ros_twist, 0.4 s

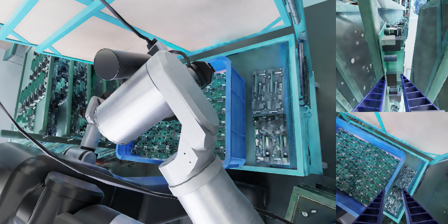R 314 -298 435, 47 33 -82, 59 -81 0, 35. L 252 562 271, -19 95 -23, -8 21 97, 30. Camera 138 -555 839, 18 64 -75, 14 -77 -62

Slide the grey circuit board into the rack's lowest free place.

right_twist: {linear: {x: 0.000, y: 0.000, z: 0.000}, angular: {x: 0.00, y: 0.00, z: 0.00}}
right_gripper: {position: 0.036}
left_twist: {linear: {x: -0.001, y: 0.001, z: 0.001}, angular: {x: 0.00, y: 0.00, z: 0.00}}
left_gripper: {position: 0.064}
